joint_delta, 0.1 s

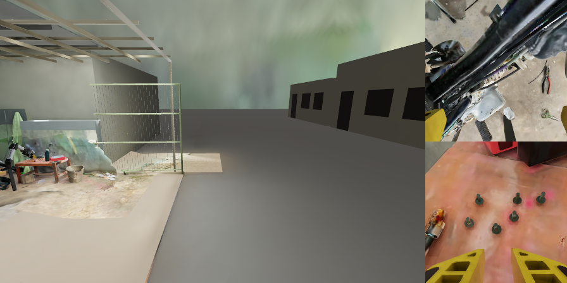R joints -46 131 95 -42 53 77, 230 -735 64, -48 -66 -58, -79 62 -4, 21. L joints 14 78 97 -84 6 10, 273 359 305, 43 0 -90, 3 -100 1, 94. Camera -4521 732 1173, 48 -85 -22, -87 -49 0

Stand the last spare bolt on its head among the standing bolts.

done
